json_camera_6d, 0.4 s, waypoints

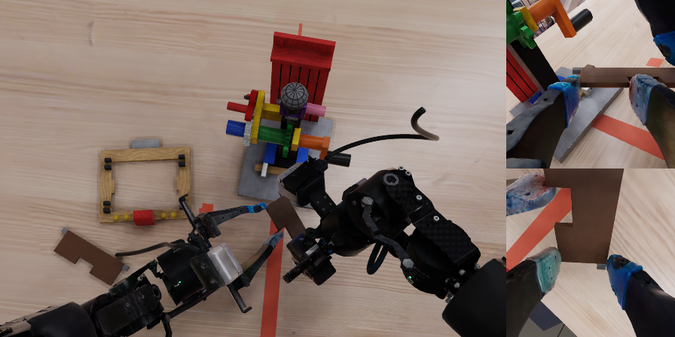R 75 113 860, -29 40 87, 73 -49 47, 34. L 20 67 855, 84 -50 22, 50 87 7, 35. Camera 909, 0 -33 -94
{"right": {"position": [0.075, 0.113, 0.860], "rotation": [-0.616, -0.774, 0.143, 0.730, -0.494, 0.472], "gripper": 0.034}, "left": {"position": [0.020, 0.067, 0.855], "rotation": [0.223, -0.053, -0.973, 0.496, 0.866, 0.066], "gripper": 0.035}}

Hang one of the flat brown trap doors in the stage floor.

{"right": {"position": [0.075, 0.113, 0.860], "rotation": [-0.616, -0.774, 0.148, 0.730, -0.490, 0.476], "gripper": 0.045}, "left": {"position": [0.021, 0.067, 0.854], "rotation": [0.220, -0.053, -0.974, 0.496, 0.866, 0.065], "gripper": 0.000}}
